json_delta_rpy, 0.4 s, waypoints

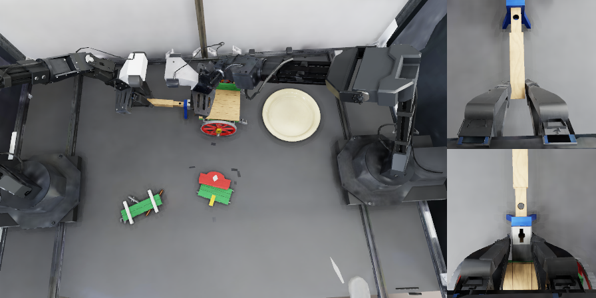R 222 40 70, 5 45 -89, 99 -11 0, 22. L 235 163 74, -7 -54 -84, -99 10 2, 16. Camera -162 -30 810, 31 -1 -95, -6 -100 -1

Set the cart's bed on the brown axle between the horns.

{"right": {"position": {"x": 0.0, "y": 0.0, "z": 0.1}, "grip": 0.00}, "left": {"position": {"x": 0.9, "y": -1.1, "z": 1.8}, "rotation": {"roll": -0.1, "pitch": -0.6, "yaw": -0.2}, "grip": 0.46}}
